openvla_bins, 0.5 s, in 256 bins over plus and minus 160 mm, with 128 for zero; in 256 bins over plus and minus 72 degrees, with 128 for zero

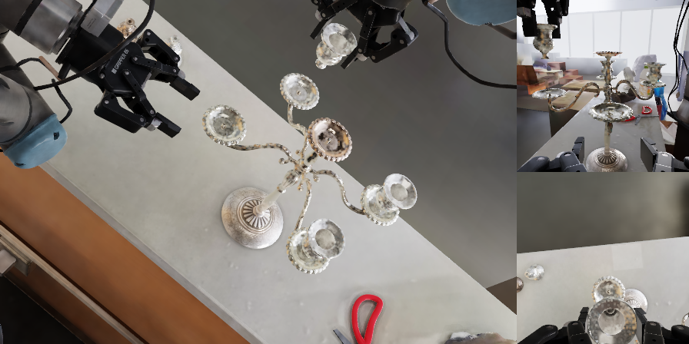R 98 -164 770, -36 42 84, 70 71 -5, 50. L -101 -80 797, 77 53 35, -31 79 -53, 63. Camera 847, 36 -42 -83

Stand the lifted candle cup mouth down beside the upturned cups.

128 128 128 128 128 128 28 126 127 121 159 143 131 181
